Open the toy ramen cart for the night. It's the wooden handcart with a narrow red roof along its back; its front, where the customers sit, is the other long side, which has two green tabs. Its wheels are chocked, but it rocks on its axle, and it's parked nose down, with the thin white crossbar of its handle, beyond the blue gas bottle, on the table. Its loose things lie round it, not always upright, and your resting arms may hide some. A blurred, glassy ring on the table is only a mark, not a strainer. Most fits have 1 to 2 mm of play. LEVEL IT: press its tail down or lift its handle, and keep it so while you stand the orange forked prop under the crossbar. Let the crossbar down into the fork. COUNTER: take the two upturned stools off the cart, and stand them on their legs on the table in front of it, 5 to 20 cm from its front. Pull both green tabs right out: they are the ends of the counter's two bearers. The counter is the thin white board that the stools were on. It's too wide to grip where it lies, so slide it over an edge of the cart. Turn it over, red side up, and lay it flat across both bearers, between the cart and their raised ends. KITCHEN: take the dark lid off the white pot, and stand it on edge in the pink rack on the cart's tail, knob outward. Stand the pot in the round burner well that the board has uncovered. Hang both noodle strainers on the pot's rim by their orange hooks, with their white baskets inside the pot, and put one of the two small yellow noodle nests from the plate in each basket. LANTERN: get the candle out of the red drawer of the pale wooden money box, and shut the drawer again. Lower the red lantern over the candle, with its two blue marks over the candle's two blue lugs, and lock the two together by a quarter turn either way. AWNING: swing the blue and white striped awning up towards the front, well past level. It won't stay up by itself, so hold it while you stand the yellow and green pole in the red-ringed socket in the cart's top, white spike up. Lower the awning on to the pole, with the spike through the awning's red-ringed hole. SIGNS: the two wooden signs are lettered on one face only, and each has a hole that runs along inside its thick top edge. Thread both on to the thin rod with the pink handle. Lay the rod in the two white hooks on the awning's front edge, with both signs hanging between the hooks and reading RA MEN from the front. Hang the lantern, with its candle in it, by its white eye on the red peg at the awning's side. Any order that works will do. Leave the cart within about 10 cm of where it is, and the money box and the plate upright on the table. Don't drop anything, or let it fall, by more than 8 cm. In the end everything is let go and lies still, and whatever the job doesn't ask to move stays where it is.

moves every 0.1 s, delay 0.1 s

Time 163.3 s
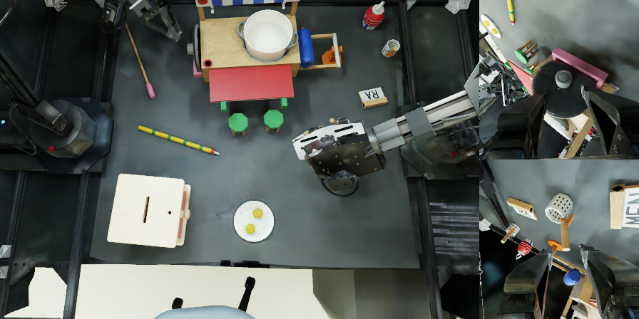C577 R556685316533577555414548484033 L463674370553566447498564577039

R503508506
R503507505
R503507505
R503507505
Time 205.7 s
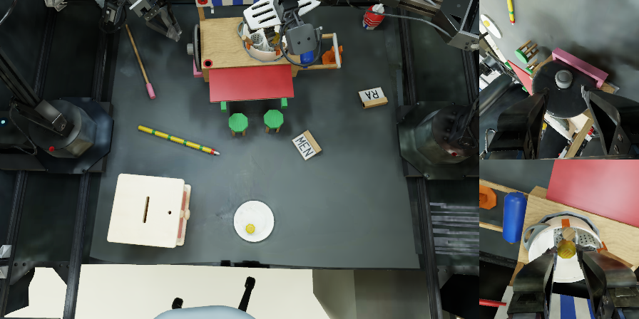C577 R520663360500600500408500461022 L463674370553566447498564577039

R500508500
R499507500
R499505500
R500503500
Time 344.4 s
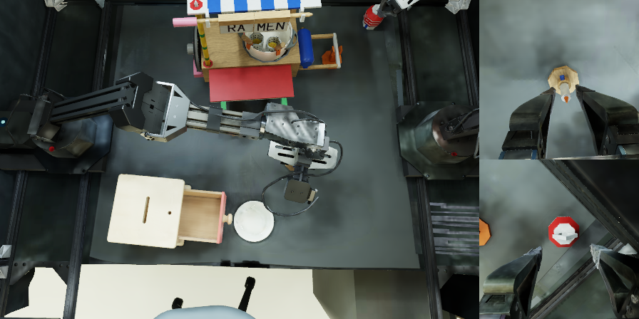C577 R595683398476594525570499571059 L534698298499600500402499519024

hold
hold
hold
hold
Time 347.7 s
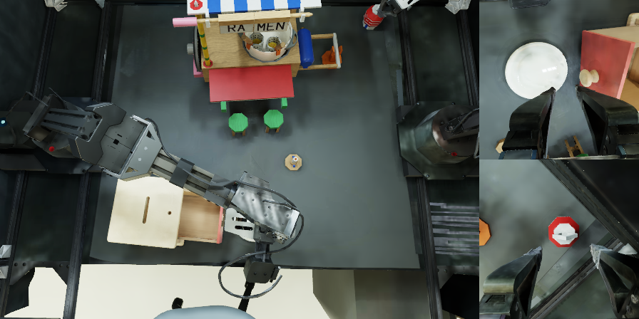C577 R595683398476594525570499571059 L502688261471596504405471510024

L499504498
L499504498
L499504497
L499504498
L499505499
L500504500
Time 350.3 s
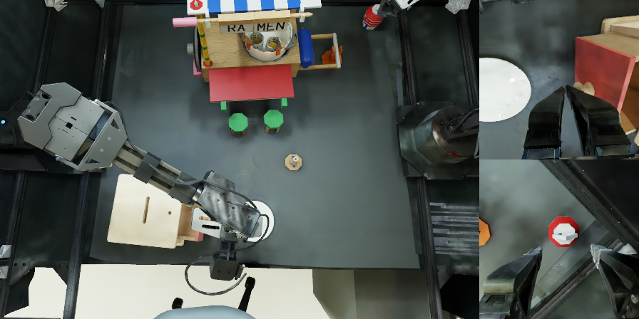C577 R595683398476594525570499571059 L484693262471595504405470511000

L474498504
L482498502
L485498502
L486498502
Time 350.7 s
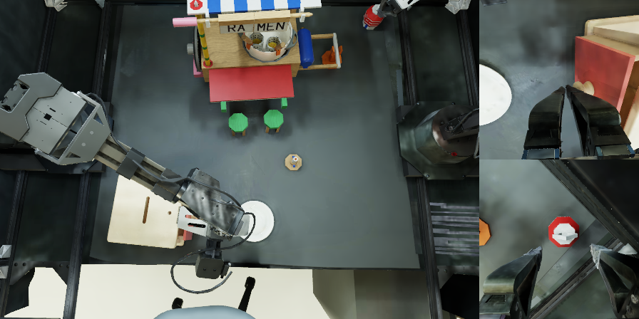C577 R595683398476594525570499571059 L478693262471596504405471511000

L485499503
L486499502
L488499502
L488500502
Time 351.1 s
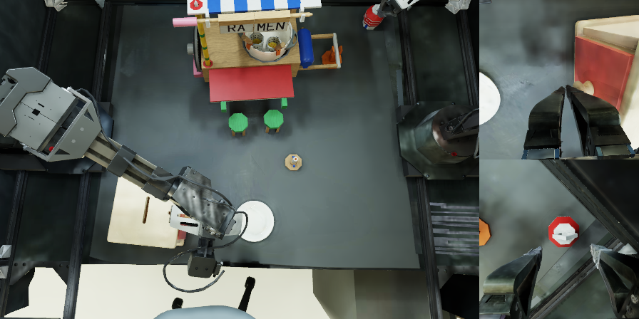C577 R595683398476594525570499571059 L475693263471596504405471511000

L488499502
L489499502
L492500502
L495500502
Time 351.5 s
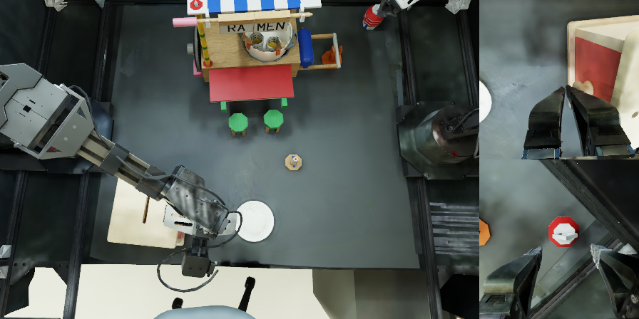C577 R595683398476594525570499571059 L472693263471596504405471511000

L495500502
L495500501
L495500502
L495500502
L496500501
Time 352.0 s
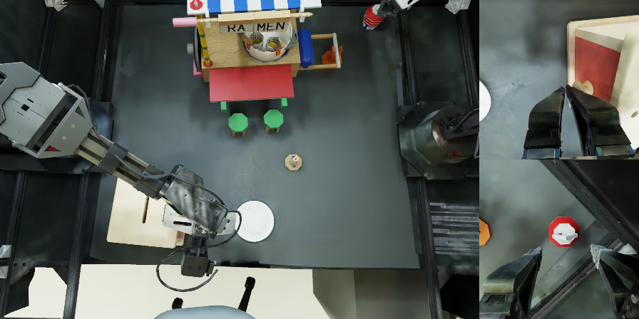C577 R595683398476594525570499571059 L472693263471596503405471511000

L497500501
L498501501
hold
hold
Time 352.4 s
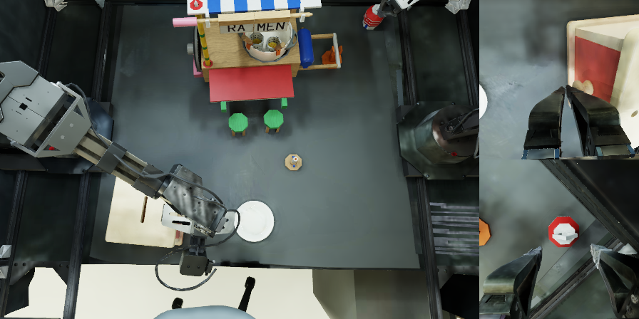C577 R595683398476594525570499571059 L471693264471596504405471510000

L511483499
L523466498
L521472498
L514487501
L510499503
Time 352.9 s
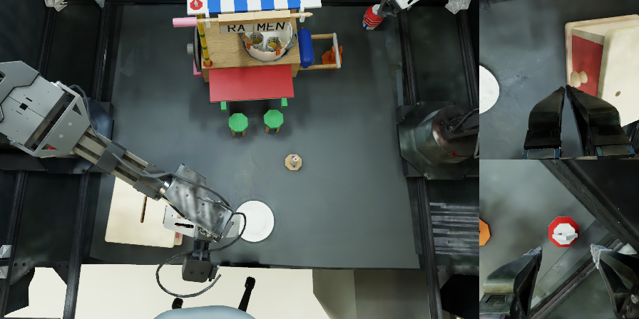C577 R595683398476594525570499571059 L474684262470595504405470512000

L508501503
L508501503
L508501503
L506501502
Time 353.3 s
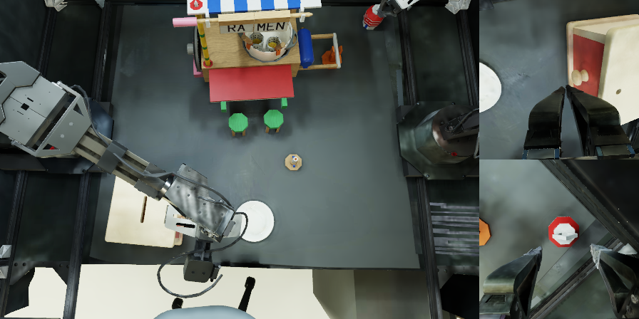C577 R595683398476594525570499571059 L475684262470595504405470511000

L504501501
L502501500
hold
hold
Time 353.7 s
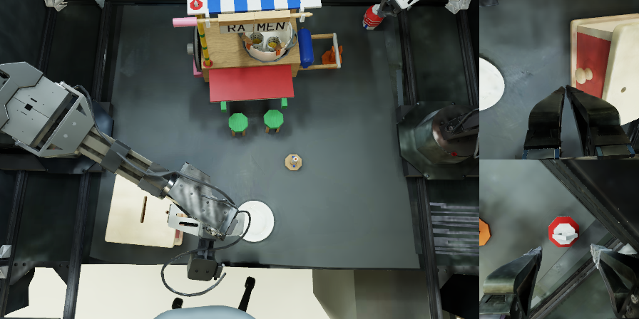C577 R595683398476594525570499571059 L476684263470595504405470511000

hold
R498506502
R497512503
R495518503
R494521502
R495516499
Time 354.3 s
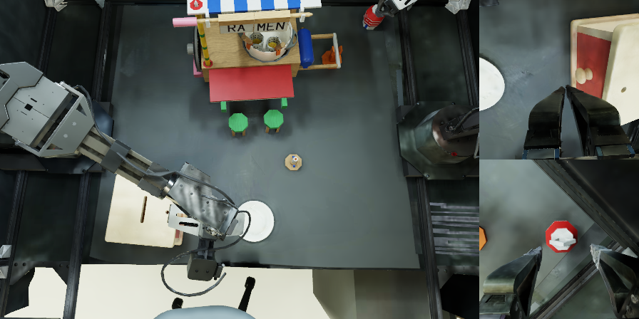C577 R595687400476593527571498570059 L476684263471595504405470511000

R496514499
R496515499
R496515499
R497512498
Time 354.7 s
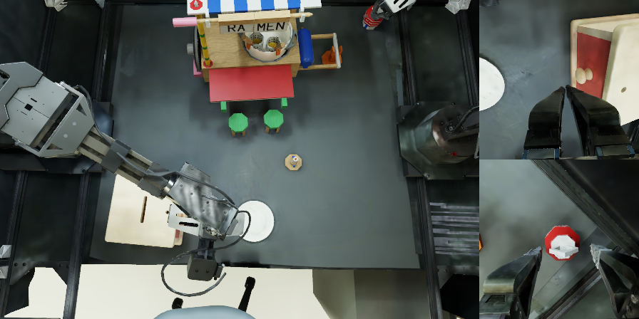C577 R594690401476593527571498570059 L476684263471595504405470511000

R497511497
R497511498
R497513498
R496513498
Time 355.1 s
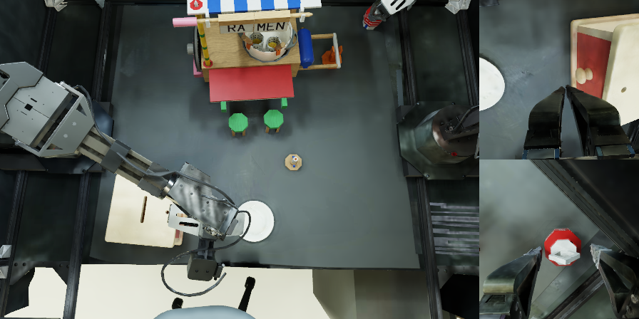C577 R593693402476593527571498570059 L476684263471595504405470511000

R497511498
R498508497
R498505497
R498504496
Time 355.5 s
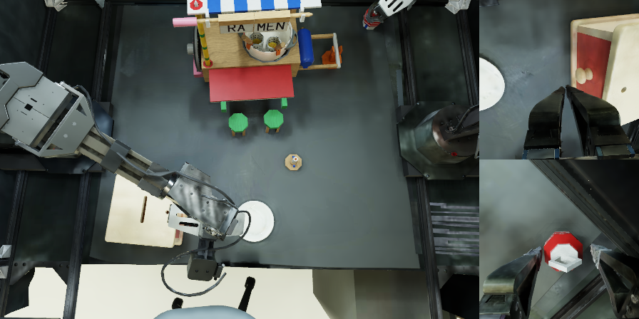C577 R593694402476593527571498570059 L476684263471596504405470511000

R498505496
R499504497
R499504497
R500503498
R500502498
hold
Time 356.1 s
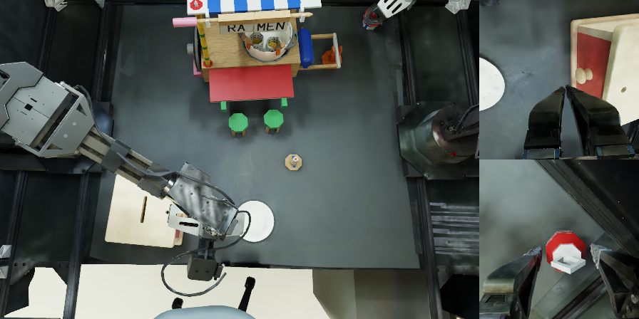C577 R592695401476594526571499571059 L476684263471596504405470511000

hold
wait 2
R500499500500499499478
R500499500500500499478
R499500500500500500488
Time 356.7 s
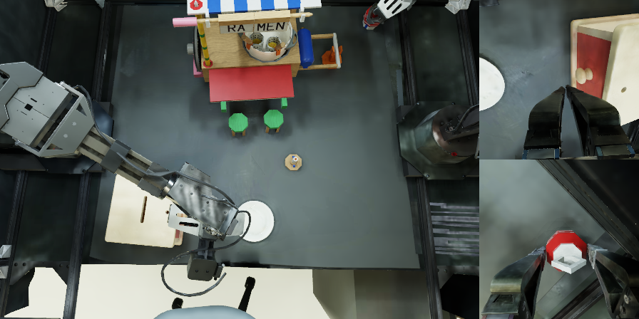C577 R592696401477594525570498571048 L476684263471596504405470511000

R499500500500500500491
R499499501501500500491
R500500501500500500491
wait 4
R500484500 L505501503499494496540
R501469500 L509502505498489492540
R500467502 L509502507498489492540
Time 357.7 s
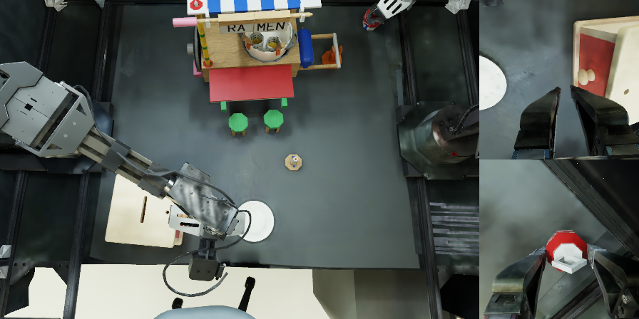C577 R592693400477595523570500571048 L478685263474597502404474505030

R494469493503497500490 L508499507498489492529
R487474481503495500490 L508499506498489492516
R482475472502493500490 L508500506498488492506
R481480467501493500490 L508499507498488491500
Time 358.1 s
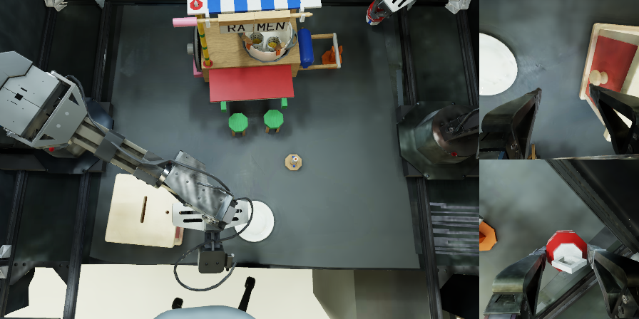C577 R590685396476594524568498573048 L481686264483598497402482494058

R481482465501493500490 L509499507498488491500
R481484465501492500490 L509498507498488491500
R481486465501492500490 L509499508498488491500
R481488465500492500490 L509499508499488490500
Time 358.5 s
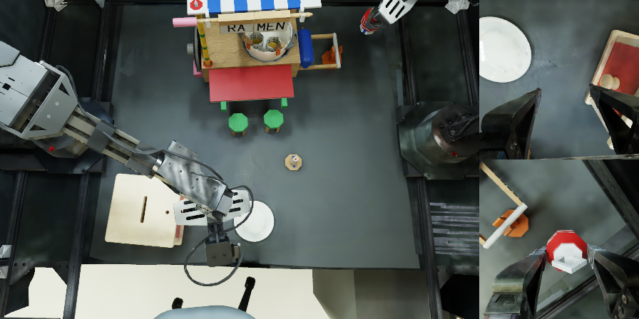C577 R582679385474594522561498579048 L484686266494599492402492480059

R482490464500492500490 L509498508499488490500
R481492463500492500490 L509498508498488491500
R481494462500492500490 L510498508498488491500
R481495463500492500490 L510499509499488491500
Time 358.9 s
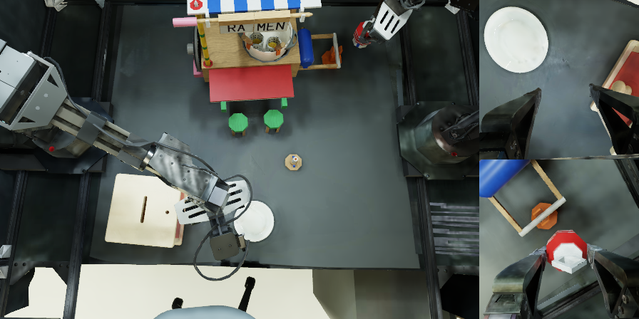C577 R574675370471594519552498585048 L488686268507599490407503464059

R481497463501492500490 L509498508499488491500
R481499463501492500490 L509498508498488491500
R481499463500492500490 L509498507498488490500
R481500465500492500490 L510498509499488490500
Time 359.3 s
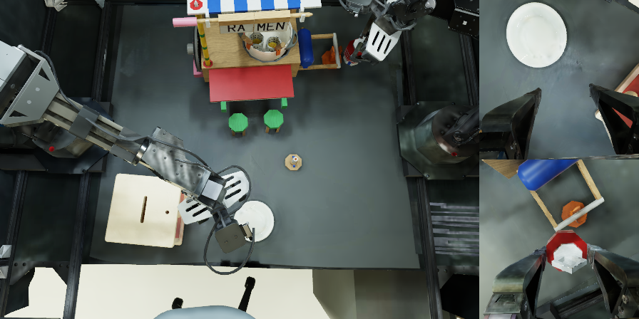C577 R567674357469594516544499590048 L491686269519598489414511450059

R481501464500492499490 L510499508499488490500
R481502464501492499490 L509498508499489491500
R481503464501492500490 L509498507499489491500
R481503465501491500490 L509498507499489491500
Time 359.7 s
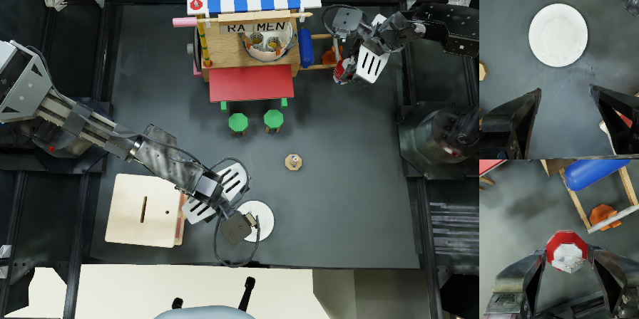C577 R561674346469594514537499593048 L494686271530595491424518438059

R481503465500491500490 L508499507499489491500
R481504465500492500490 L509499506499489490500
R480505465501492500490 L509498506499489490500
R478504465501492500490 L508498504499491490500
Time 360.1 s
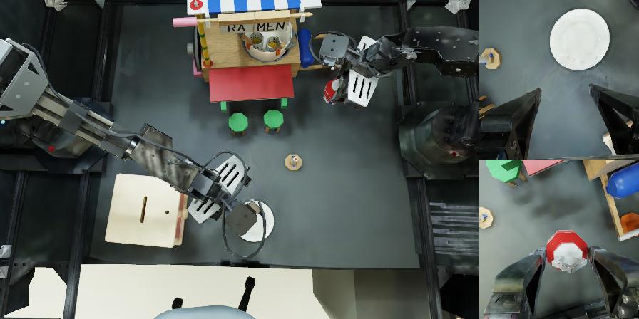C577 R554675333468594510527499596048 L498686274541591495437524426059

R477503465501491500490 L507498503499491491500
R476501466501491501490 L508499503499491490500
R476501466501492501490 L508499504499491490500
R476500465501492501490 L507499503500492491500
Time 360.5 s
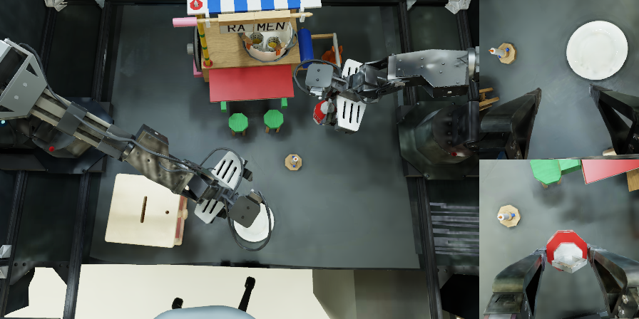C577 R547677318468594507517499599048 L502686276553585500455528415059

R475499464501492501490 L507500503500492492500
R475499464500492502490 L507502503500492492500
R476498464500491502490 L506504503501492492500
R476497464500491501490 L506506504501492493500
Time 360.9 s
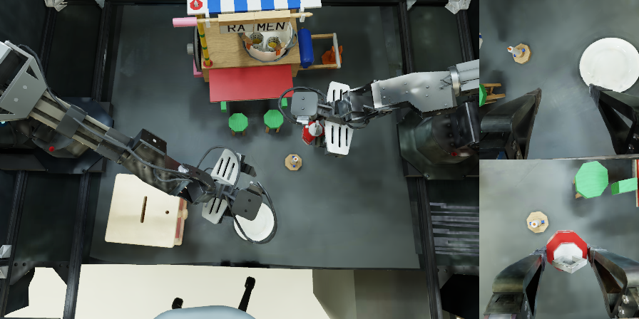C577 R540678305467594503507499600048 L505684278561579507471530409059

R475496464501492501490 L505506504501493493500
R483503477501495501490 L507507505501490492500
R491509490 L509508506501487490500
R494507499 L510509507501486489500
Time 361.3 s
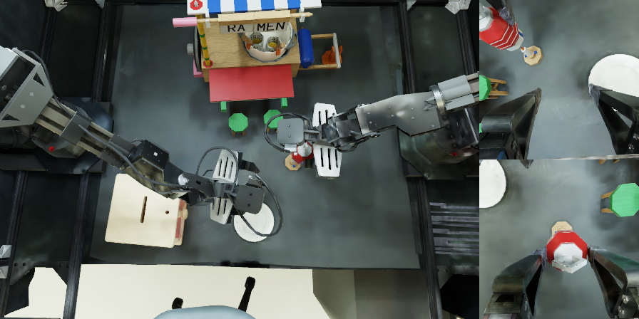C577 R534679296467594501500498600048 L509685279568572515490529405059

R496503501 L512507507501486488500
R498501502 L513506507501486488500
L515505506501486487500
R499501502 L515506505501485487500
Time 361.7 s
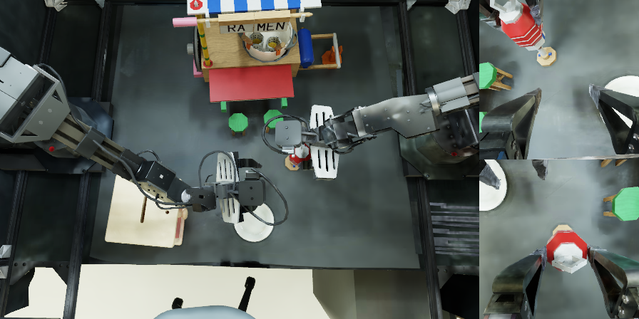C577 R534679296466594501500498600048 L513688282572564527512527404059

L516506505501485487500
L515507505500485487500
L515508506500484487500
L515510506500484486500
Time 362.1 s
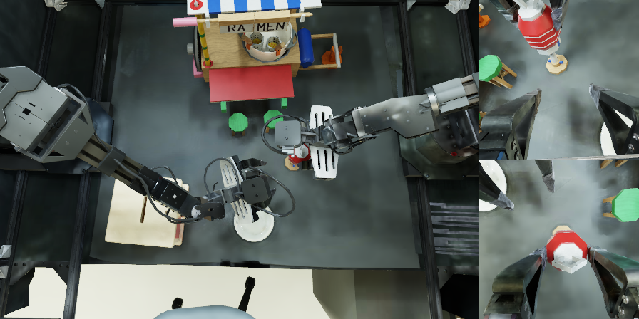C577 R533680296466594502499498600048 L519692286573552544539520410059

L514510506500484486500
L514511505500485487500
L512510504500487489500
L510508503500490491500
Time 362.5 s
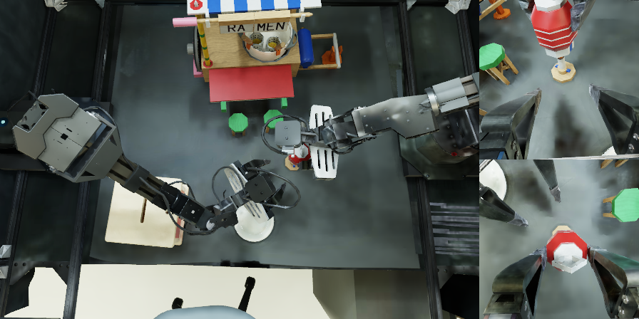C577 R533680296466594502499498600048 L524696288570542558559511420059

L508506501501492493500
L506505501501493494500
L505504501500494495500
L505504501500495495500
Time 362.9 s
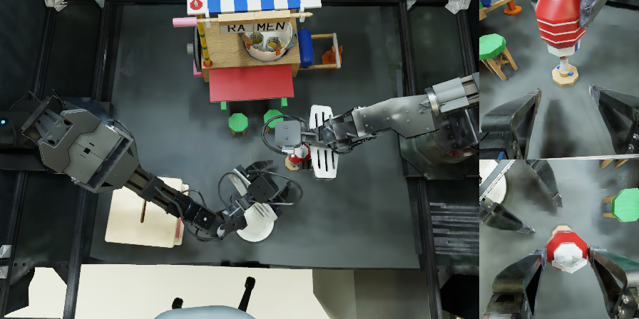C577 R533680296466594502499498600048 L526699289567538564567506426059

L505503500501495495500
L505504501501495495500
L504501500501498496500
L502499499
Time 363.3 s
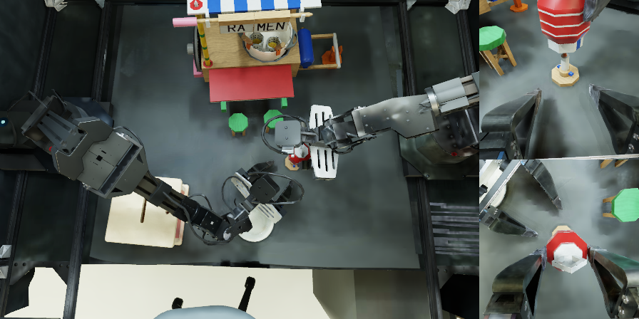C577 R533680296466594502500498600048 L527701290564536568572502431059

L501497499
L501497499
L501497499
L501498499
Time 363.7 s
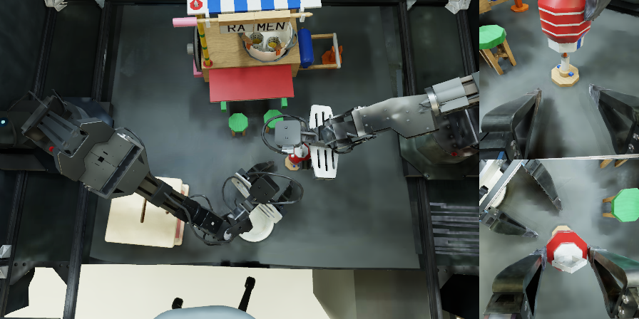C577 R533680296466594502500498600048 L527701290565535568572502431059

L500498499
hold
hold
hold
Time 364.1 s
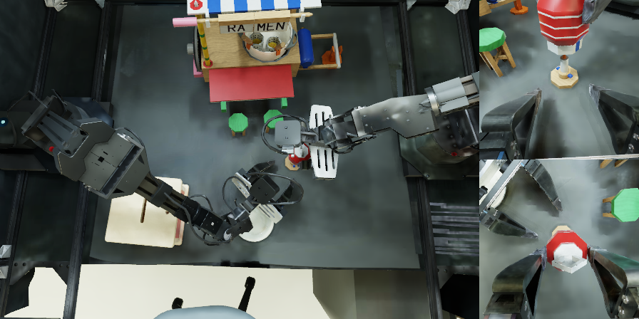C577 R533680296466594502500498600048 L528700290565534568572502430059

L504503504
L509505508
L511507511
L512506513
L509503511
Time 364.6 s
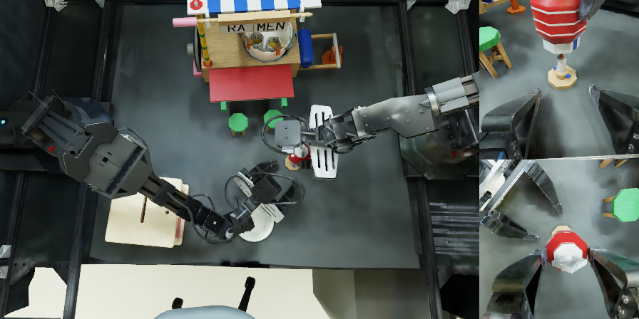C577 R533680296466594502500498600048 L530702291566534567571502430059

L508502509
L508502507
L508503509
L508503510
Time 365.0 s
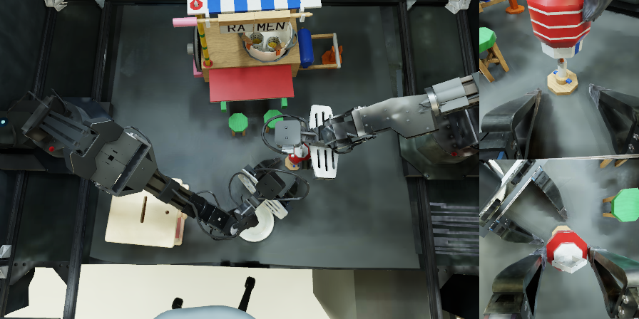C577 R533680296466594502500498600048 L532703293566534567571501430059

L508503510
L506502508
L503503507
L502501506
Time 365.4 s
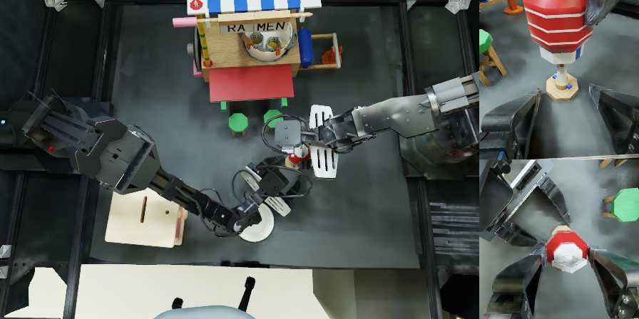C577 R533680296466594502500498600048 L533703294566534567571501430059

L502502505
L502502505
L502502505
L501502505
L500502504
L500502503
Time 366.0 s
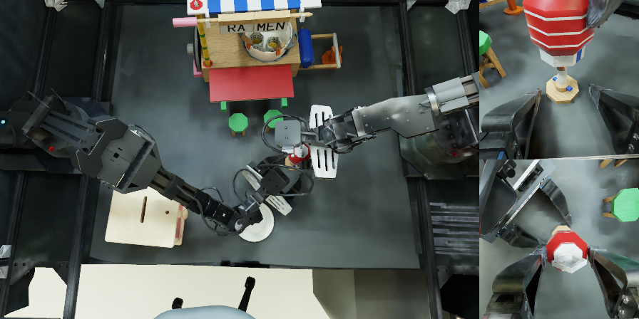C577 R533680296466594502500498600048 L534703295566534567571501430059

L499502503
L499502503
L499502502
L499501502
L499501502
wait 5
L499501500500500501472
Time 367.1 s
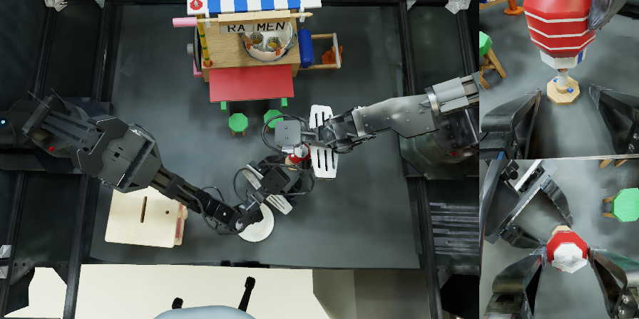C577 R533680296466594502500498600048 L534703295566534567571501430059

L499501500500500501472
L499501500500500500483
L499501500499500500491
L499501500500500500491
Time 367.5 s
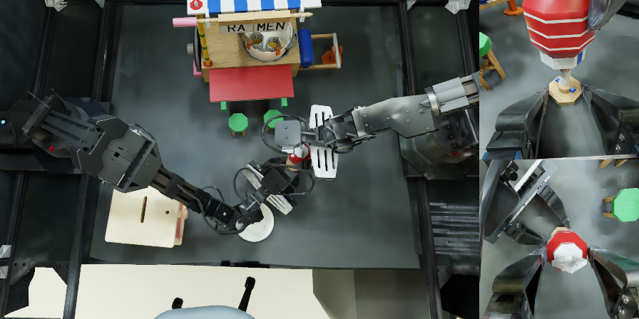C577 R533680296466594502500498600048 L534703295566534567571502430041

L499501500500500500491
hold
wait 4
R501504499499500501490
R503508498
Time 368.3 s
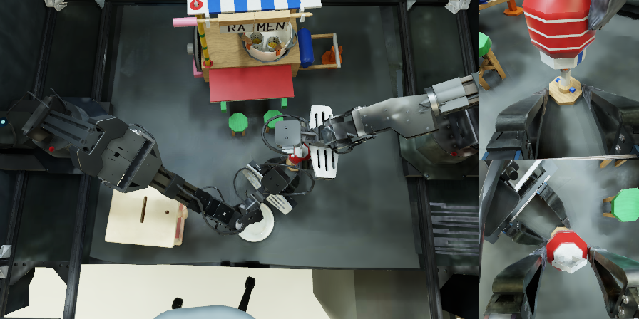C577 R533680296466594502500498600048 L534703295566533567571501430041

R502510499
R502511499
R501511500
R501512500
